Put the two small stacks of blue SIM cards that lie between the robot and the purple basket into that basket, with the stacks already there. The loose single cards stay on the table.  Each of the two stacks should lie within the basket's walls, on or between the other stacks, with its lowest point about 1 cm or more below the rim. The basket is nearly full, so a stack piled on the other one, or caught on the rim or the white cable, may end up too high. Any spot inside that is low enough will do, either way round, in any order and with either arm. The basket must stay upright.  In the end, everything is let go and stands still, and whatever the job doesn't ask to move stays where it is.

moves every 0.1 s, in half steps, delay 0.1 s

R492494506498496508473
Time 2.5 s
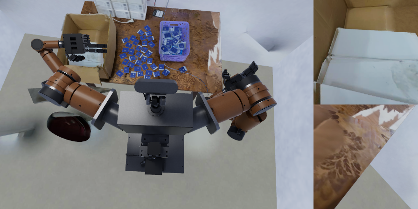C573 R648804405503562579400500504150e647796311 L382794440500596530578481560151e348788381

R487490515497492516473
R479484519495488522474
R471478521493486528474
R467472520495484528473e503494486
R465470518495482528473
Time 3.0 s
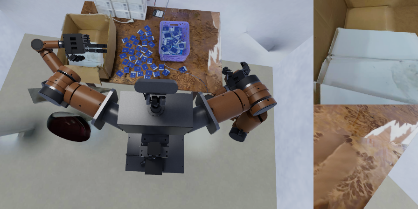C573 R641799410479563574403477492071e649795310 L382794440500596530578481560151e348788381

R463468514495480526500
R461464512497478526500
R464464508497480524500e520496509
R468464505497482520500e521498515
R480478505500490510500
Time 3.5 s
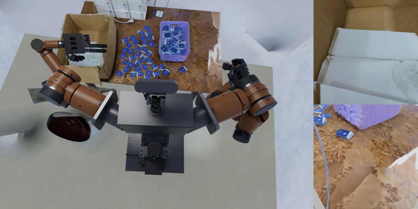C573 R631790413451558565414455476070e652794309 L382794440500596530578481560151e348788381

R496496500
hold
hold
hold
R496500504498498500500e500500502
R483506515496492498500e502502508
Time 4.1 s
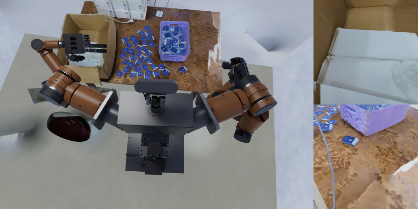C573 R630789413450558564415454475070e652794310 L382794440500596530578481560151e348788381

R463514528494482494500e505504516
R448520538492474492500e507504526
R432522545490470490500e506506534
R418524550489464486500e504508542
R408524552489458486500e508506546
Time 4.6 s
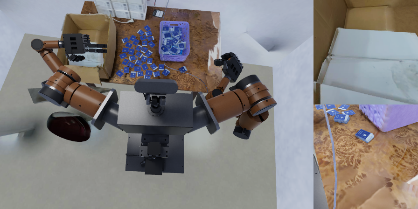C573 R613796424441568543420458456070e654795318 L382794440500596530578481560151e348788381

R402524551489454484500e508504550
R396522545491450482500e509504554
R396516539495448482500e509500558
R396510535497448482500e509498560
R399504527501448482500e507496562
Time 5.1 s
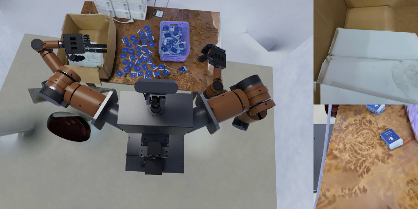C573 R583802435442581506444466425070e656796332 L382794440500596530578481560151e348788381

R405494520505448484500e509492560
R415488516507450484500e507490560
R420476512509450488500e505488560
R430468509514454489500e507486556
R440462505516458491500e504484552
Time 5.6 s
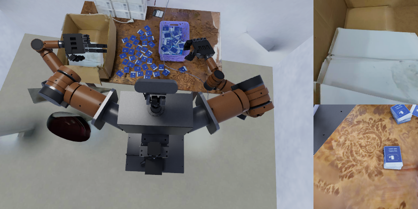C573 R559798438457589488484479404070e657793348 L382794440500596530578481560151e348788381

R448460502516462493500e504484548
R456456502516466497500e504484544
R466456500516470499500e506484538
R474458499516476499500e503486530
R482466501512482499500e501488524
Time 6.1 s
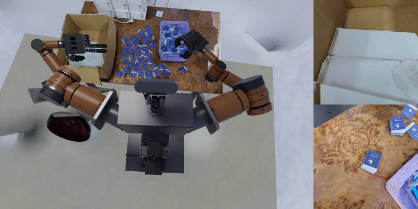C573 R547787438464593490515495401070e658790359 L382794440500596530578481560151e348788381

R488474501508488502500e503490518
R494484500506494502500e502494510
R498494500e500498504
hold
hold
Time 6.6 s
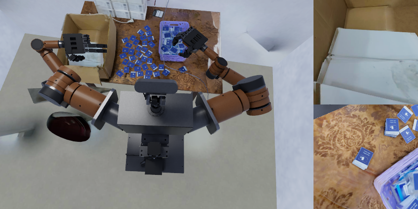C573 R546783438464593492520499402070e659788363 L382794440500596530578481560151e348788381

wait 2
R498504500502498498500e502496506
R492514498506492492500e502494510
R486530495511486485500e501492514
R481540489515480483500e501492516
R482552491523474477500e499490518
R481560489525470475500e497488522
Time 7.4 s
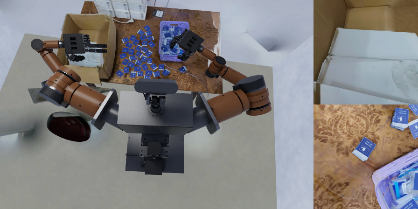C573 R541792436479598500537508407070e659786366 L382794440500596530578481560151e348788381

R486566491527468475500e497486524
R492568492531466475500e497484526
R497568488529464477500e497482526
R506564492529462477500e497482526
R510560496529462481500e495482526
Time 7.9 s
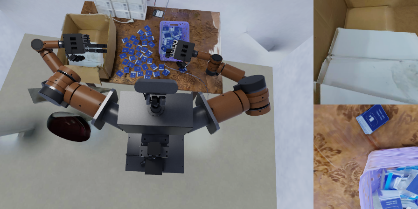C573 R540810433498597526570520431070e658781373 L382794440500596530578481560151e348788381

R516554499527466485500e497482524
R520546497523468487500e499482522
R522536497522470489500e499484520
R522530499518476491500e499486516
R518522501514480495500e499488512
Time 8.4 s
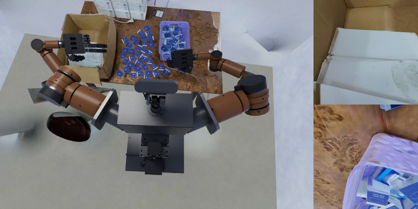C573 R545822432498588548589523461070e658777378 L382794440500596530578481560151e348788381

R514514499510486498500e498492510
R510508500506492498500e500496504
R504502500e498498502
hold
hold
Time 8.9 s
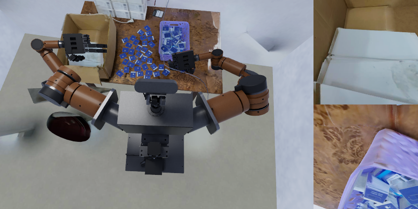C573 R547824432496586552592524469070e656777379 L382794440500596530578481560151e348788381

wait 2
R492504498498502500500e494508496
R474512495492508502500e477524485
R455520490486518503500e461544470
R445528483480524505500e448556454
R441532481476530507500e439562441
R447540478472534507500e437558433
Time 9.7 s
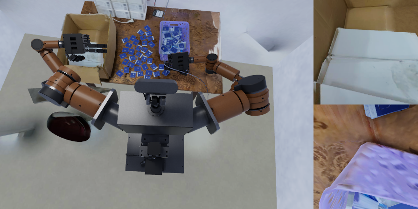C573 R536831429502593538583519448070e647786371 L382794440500596530578481560151e348788381

R457542476470532507500e441548435
R469538475474526505500e451534444
R481522485484514503500e470520463
R494508492494504500500e487506487
hold
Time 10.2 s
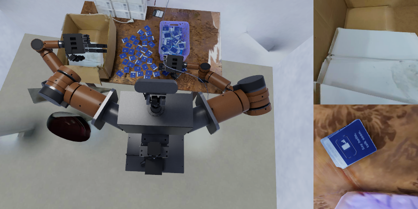C573 R529838425504598520571511430070e636795359 L382794440500596530578481560151e348788381

hold
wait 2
R500502500
R500504500
R500506500
R500506500
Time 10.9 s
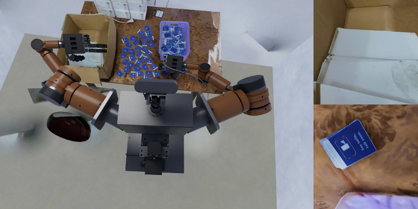C573 R529839425504598520571511430070e635796359 L382794440500596530578481560151e348788381

R500504500
R500504500
R500504500
R500500500
hold
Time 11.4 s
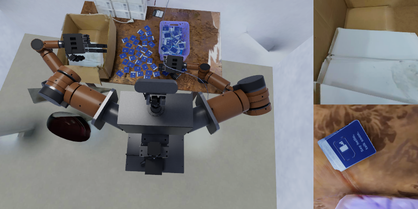C573 R529840425504598520571511430070e635796358 L382794440500596530578481560151e348788381

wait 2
R498502502500500500485
R498502502500500500485
R498500502
R496502502500500500486
R496502502500500500485
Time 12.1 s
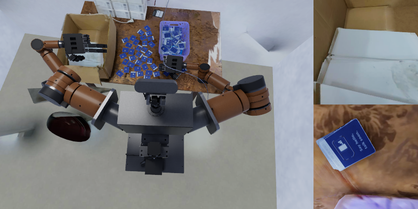C573 R528841425504598520571511430044e634796359 L382794440500596530578481560151e348788381

R496502502
R498500502
R500500502500500500480
R500502500500500500480
hold
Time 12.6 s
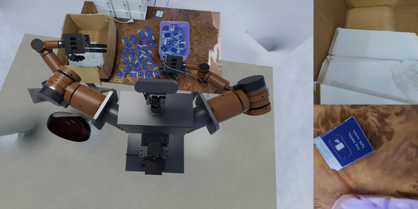C573 R528841426504598520571511430022e634796359 L382794440500596530578481560151e348788381

hold
hold
hold
R504498500502496500500
R506494502506492500500
R516482507510486498500
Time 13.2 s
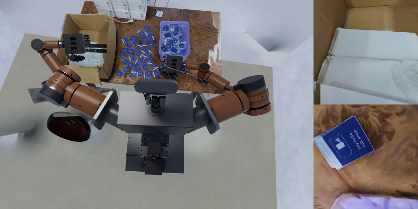C573 R528840425504597522573512433023e636794361 L382794440500596530578481560151e348788381

R526472509514482495500
R543448522512484495500
R556426531508486496500
R550414532502494498500
R539406530494502502500
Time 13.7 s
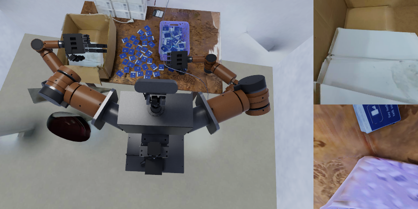C573 R539824430503596528582514444023e644788371 L382794440500596530578481560151e348788381

R527402523490504502500
R515398515488506503500
R498420508488502501500
R486444505488496499500
R490472504494498498500
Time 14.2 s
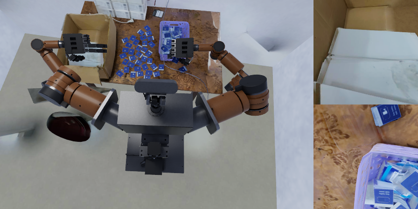C573 R542801433502599515580507441023e650780381 L382794440500596530578481560151e348788381

R498494504
hold
hold
R496498504500500502500e498500500
R489494515500502506500e494500502
R481492529500508508500e490498504
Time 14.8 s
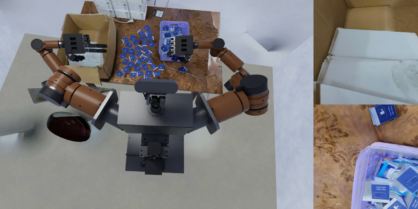C573 R540800435500599515580509440023e648777384 L382794440500596530578481560151e348788381

R476492545500512510500e488496507
R475494559503516512500e484496509
R479500573502520510500e480496509
R486512583500524508500e478494511
R496522590498528504500e478494509
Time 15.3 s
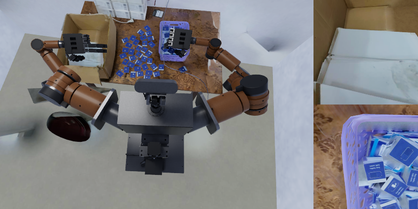C573 R535799454494598518566518427023e644776386 L382794440500596530578481560151e348788381

R508536592498530498500e476494509
R518544589500532494500e478494509
R530554581498530490500e480494509
R535558568496526490500e480492509
R539554558495524488500e482494507
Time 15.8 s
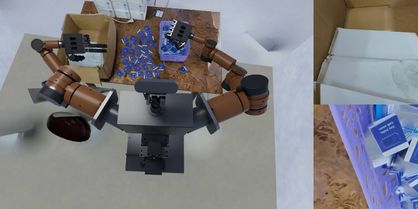C573 R541812479505598517543514411023e638774388 L382794440500596530578481560151e348788381

R536548542495518488500e484496505
R527536529498514490500e488496505
R517520515498508494500e494498502
R504506502e496498502
hold
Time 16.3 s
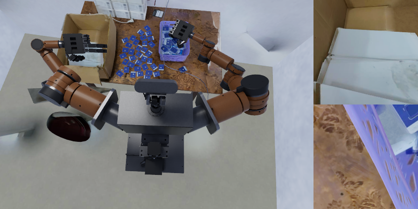C573 R548820486514598514534508406023e635773389 L382794440500596530578481560151e348788381

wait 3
R500502500
R500504500
R498504500
R498506500
R500506500
R500504500
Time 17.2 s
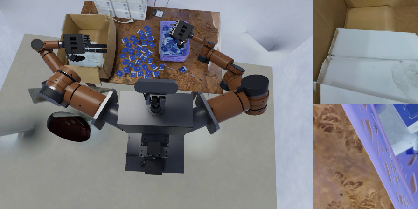C573 R548821486514598514534508406023e635774389 L382794440500596530578481560151e348788381

R500500500
hold
hold
hold
R500498500500500500524
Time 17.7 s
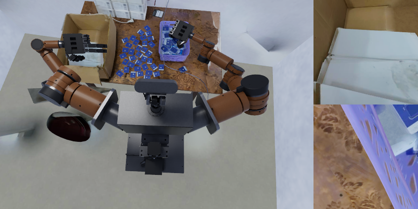C573 R548821486514598514534508406023e635774389 L382794440500596530578481560151e348788381

R500492500500500500524
R500486500500500500522
R500482500500500500515
R500474500504492504511
R502466498510486506507
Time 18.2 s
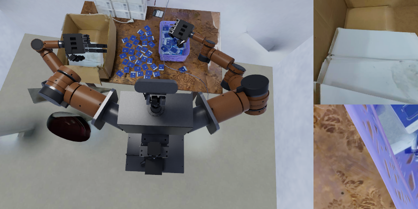C573 R547817485512598515537510407066e638772390 L382794440500596530578481560151e348788381

R512452489510478508509e530492503
R517440479510472510507e538482508
R535436474508472508509
R542432464502468508507
R556434463502472504500
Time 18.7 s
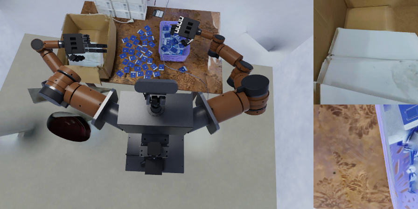C573 R553801478498597524559520422084e648766392 L382794440500596530578481560151e348788381

R564438463500476504500
R561450467498480504500
R553460475498486502500
R529478489498494500500
R508496500
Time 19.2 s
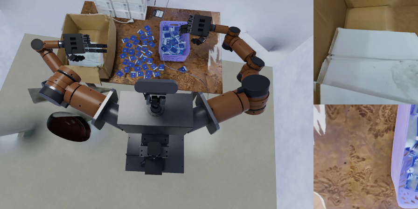C573 R567789470491597521570521432084e659759393 L382794440500596530578481560151e348788381

hold
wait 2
R498498498e500500500
R496494496504496500500e498504500
R494490492510492502500e494506500
R489486488512490501500e494510498
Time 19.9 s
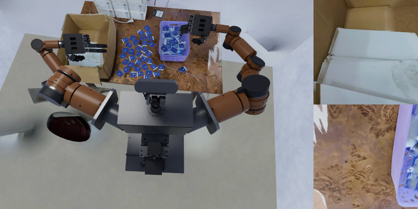C573 R566787469491596525572524435084e659759393 L382794440500596530578481560151e348788381

R489486484514488501500e492514496
R489486484518488501500e490518496
R491490480518486499500e488520495
R493494478518486501500e484522495
R495500478518486501500e484526493
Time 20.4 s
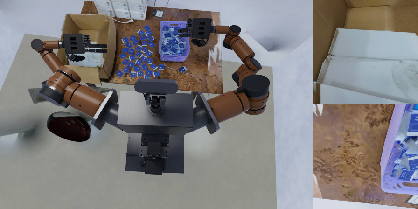C573 R564785464487591539580534450084e656764392 L382794440500596530578481560151e348788381

R497508476518484499500e480526493
R499516474516484499500e478528491
R501528470514486499500e477532489
R502536468512486497500e477534487
R502544466508486498500e473532487
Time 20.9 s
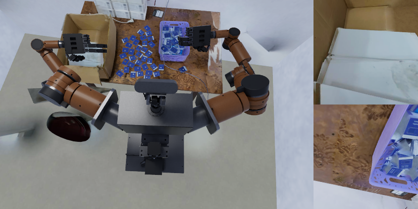C573 R564792456482584551587538468083e650772389 L382794440500596530578481560151e348788381

R500550462504486498500e473532485
R500556456502486498500e473532483
R498556452502486498500e475532481
R498556450498486498500e475528481
R496554448496486500500e475526483
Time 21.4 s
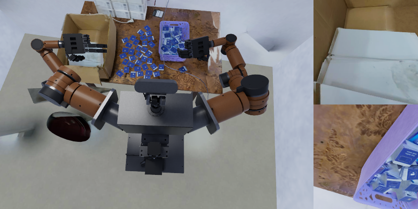C573 R564808443477584549592536482083e643780385 L382794440500596530578481560151e348788381

R494550448496488500500e477524483
R494546452494488498500e479522483
R494536456494490500500e481516487
R494528464496492500500e485516487
R495522472496494500500e490510490
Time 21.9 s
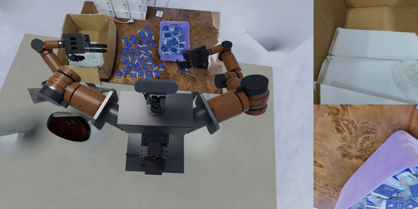C573 R563820430472586543593534491083e638785381 L382794440500596530578481560151e348788381

R495510486e494506494
R500504496e498504496
hold
hold
hold
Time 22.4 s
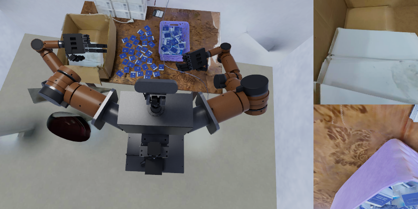C573 R563821428471586542593535492083e636786380 L382794440500596530578481560151e348788381

hold
R500502502e498500500
R502506506504500498500e496500500
R504508510506500496500e492502500
R505512514506502496500e488502503
R505516518508502496500e486502503
R507522516508502494500e482502503
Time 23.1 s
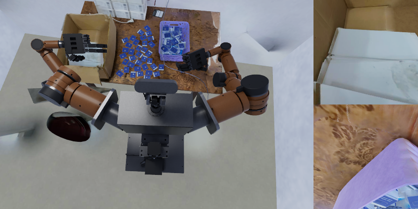C573 R564824431475585546595531493083e634786381 L382794440500596530578481560151e348788381

R505524516508502494500e478502503
R503526514506500494500e476500505
R500526510504500494500e474498507
R496526508504500494500e474500503
R494524504502500494500e474498503
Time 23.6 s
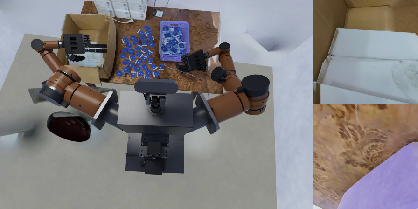C573 R565832434482584551597524494083e628786382 L382794440500596530578481560151e348788381

R492522498500500494500e474498503
R492520496500498496500e478498503
R492516494498498496500e482496505
R492510494e484496503
R494506496500498500500e490498502
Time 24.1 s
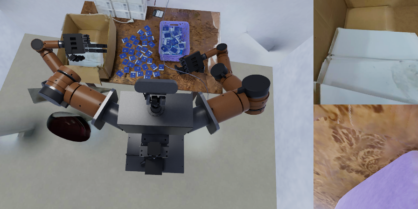C573 R563838433485585550598520495083e623786382 L382794440500596530578481560151e348788381

Re498496504
hold
hold
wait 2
R500502500
R500504500
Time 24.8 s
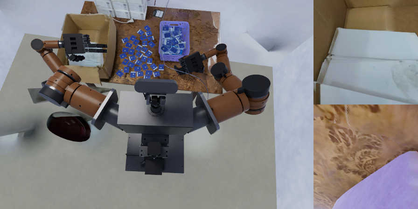C573 R563838433485585550598520496083e622786383 L382794440500596530578481560151e348788381

R500500500
R500500500
hold
hold
R498502500500500500485
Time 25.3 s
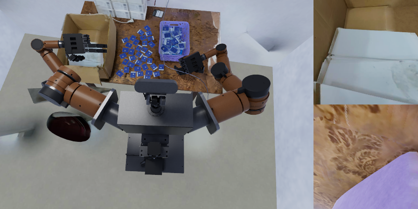C573 R563838433485585550598520496083e622786383 L382794440500596530578481560151e348788381

R496502498500500500485
hold
R496502498500500500485
R496504498500500500484e520502497
R496504498e524502497
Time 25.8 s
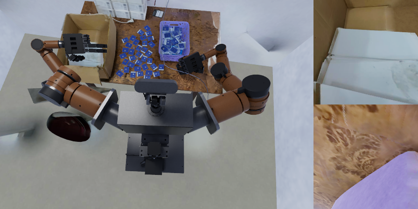C573 R562838433484585551598521495053e622786382 L382794440500596530578481560151e348788381

R502506494
R500504498500500500480
R500506500500500500480
R500504500
Re516498501
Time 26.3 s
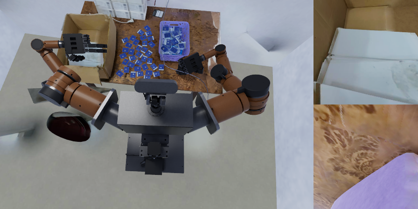C573 R562839432485585550598520496035e625786382 L382794440500596530578481560151e348788381

Re514498501
R504506496
hold
hold
hold
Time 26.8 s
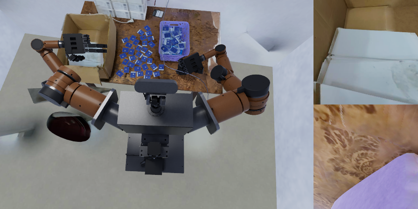C573 R562839432485585550598520496035e626786382 L382794440500596530578481560151e348788381

R494490500498502498500
R486480501496504496500
R476462501492504496500
R468446499490506494500
R464430504492512494500
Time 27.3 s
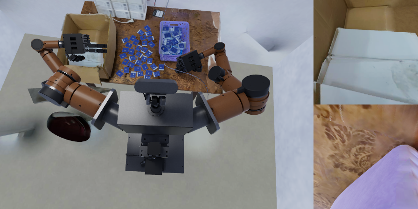C573 R557831432491589545598515490035e620786382 L382794440500596530578481560151e348788381

R462416504490514494500
R466412510492516494500e468490501
R469412515496518494500e476488503
R477416521500518494500
R481412529504520496500
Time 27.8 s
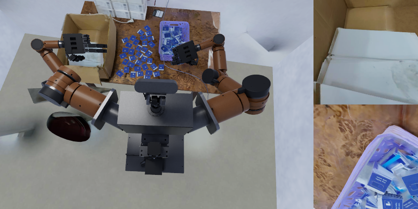C573 R550808436503592538596508472035e611783382 L382794440500596530578481560151e348788381

R486414537506522498500
R490416543508522500500e507482520
R496432536506518500500e521486519
R501452530506514500500
R499474516504508500500
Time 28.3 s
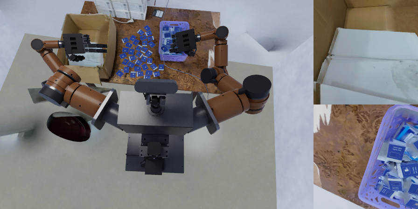C573 R548788446512591541588509454035e609778386 L382794440500596530578481560151e348788381

R498494502
hold
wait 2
R497510514500504500500e498500500
R490540553496516500500e492500498
R486578585492528496500e484498499
